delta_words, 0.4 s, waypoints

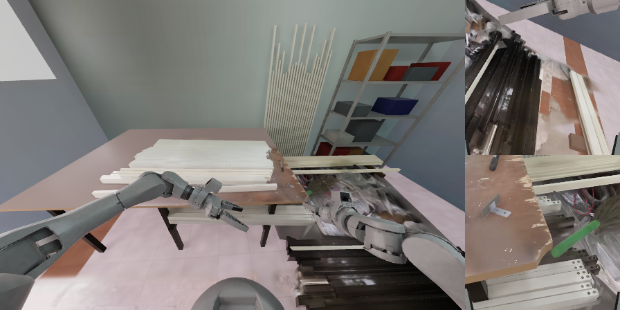R 424 569 407, 16 67 73, 98 0 -21, 119. L 42 520 319, 87 47 -13, 8 -41 -91, 118. Base. Camera 652, 0 54 84, 100 0 0

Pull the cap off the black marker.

R right 0 close 1 L right 0 B519501501
